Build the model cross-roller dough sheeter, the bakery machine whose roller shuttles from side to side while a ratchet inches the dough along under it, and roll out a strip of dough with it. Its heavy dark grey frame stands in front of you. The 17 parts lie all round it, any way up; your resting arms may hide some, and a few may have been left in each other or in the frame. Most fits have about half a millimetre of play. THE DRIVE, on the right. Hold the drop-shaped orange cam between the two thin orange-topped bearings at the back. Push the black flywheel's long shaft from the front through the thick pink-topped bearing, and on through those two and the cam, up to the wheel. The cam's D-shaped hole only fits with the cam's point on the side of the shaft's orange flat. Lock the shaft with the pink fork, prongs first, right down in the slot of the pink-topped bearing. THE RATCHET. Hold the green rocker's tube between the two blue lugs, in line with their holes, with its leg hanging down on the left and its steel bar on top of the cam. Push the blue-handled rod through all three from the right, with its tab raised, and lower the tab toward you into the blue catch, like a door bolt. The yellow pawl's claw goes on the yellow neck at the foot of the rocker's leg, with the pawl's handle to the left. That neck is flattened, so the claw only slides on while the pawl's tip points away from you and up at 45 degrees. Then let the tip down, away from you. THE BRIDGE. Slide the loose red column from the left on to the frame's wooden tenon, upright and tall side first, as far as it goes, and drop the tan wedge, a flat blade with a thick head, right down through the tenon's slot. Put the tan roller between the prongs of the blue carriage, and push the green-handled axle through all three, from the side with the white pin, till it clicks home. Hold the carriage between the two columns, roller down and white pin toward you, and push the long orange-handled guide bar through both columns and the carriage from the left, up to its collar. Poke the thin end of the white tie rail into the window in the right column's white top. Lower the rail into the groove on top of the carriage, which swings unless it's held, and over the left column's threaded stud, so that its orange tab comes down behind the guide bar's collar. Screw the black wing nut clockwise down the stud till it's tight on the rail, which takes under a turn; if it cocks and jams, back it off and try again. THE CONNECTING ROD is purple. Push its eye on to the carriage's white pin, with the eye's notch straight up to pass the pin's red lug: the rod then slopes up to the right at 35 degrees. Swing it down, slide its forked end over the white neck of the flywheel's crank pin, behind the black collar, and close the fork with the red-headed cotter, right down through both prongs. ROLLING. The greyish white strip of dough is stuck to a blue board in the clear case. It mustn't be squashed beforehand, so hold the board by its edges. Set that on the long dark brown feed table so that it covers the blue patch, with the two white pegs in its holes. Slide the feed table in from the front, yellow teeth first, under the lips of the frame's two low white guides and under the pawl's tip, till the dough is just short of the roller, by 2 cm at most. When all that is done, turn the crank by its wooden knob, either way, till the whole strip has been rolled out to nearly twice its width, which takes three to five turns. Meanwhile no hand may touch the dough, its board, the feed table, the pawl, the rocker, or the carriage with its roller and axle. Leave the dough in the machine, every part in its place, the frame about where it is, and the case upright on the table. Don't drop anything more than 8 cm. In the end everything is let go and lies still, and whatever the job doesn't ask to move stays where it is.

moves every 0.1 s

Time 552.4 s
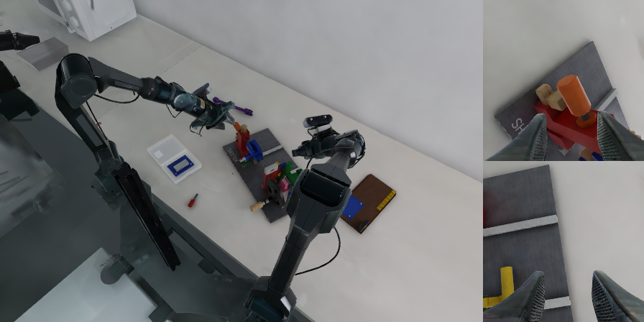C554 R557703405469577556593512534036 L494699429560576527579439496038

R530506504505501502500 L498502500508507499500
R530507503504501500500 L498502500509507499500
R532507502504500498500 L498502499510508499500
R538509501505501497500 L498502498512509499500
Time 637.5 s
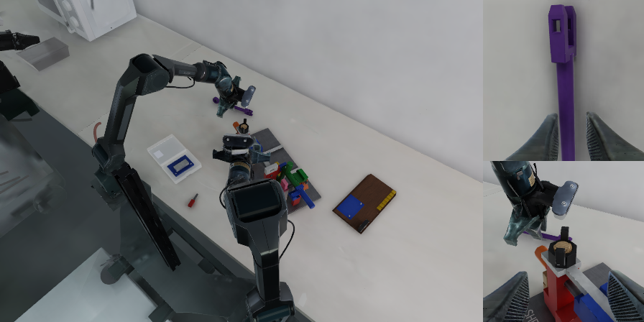C554 R506690405507527596600499493059 L497722473516592535459538417023

L502507505
L501507505
L501507504
L501505504
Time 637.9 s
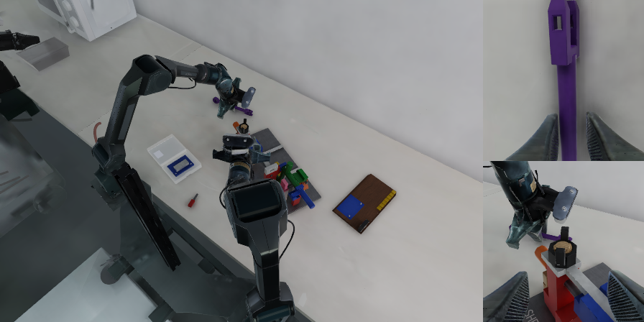C554 R506690405507527596600499493059 L497725474516592535460538417023

L501502502
L500499502
L500499502
L500498502
L500498501
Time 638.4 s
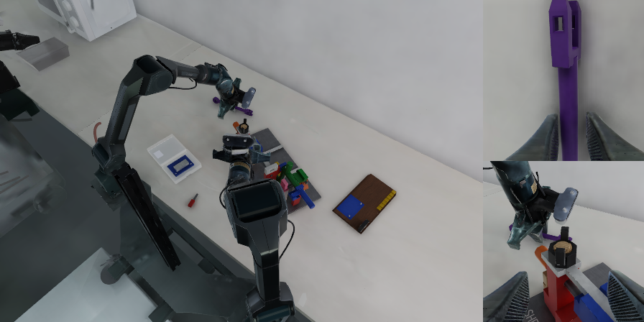C554 R506690405507527596600499493059 L498726475516592535460538417022

hold
hold
L500499501500500499477
L500499501500500500477
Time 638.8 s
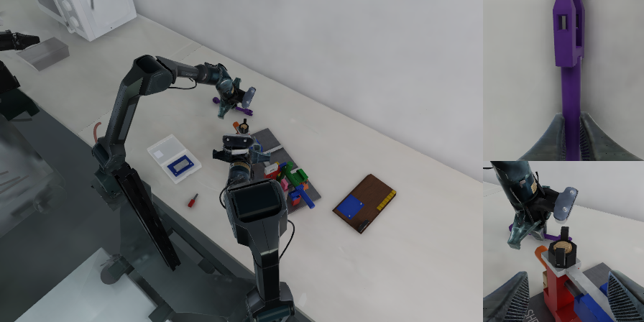C554 R506690405507527596600499493059 L498726475516592535461539417012

L500500500500500500489
L500500499499501500489
L500500499499500500489
hold
hold
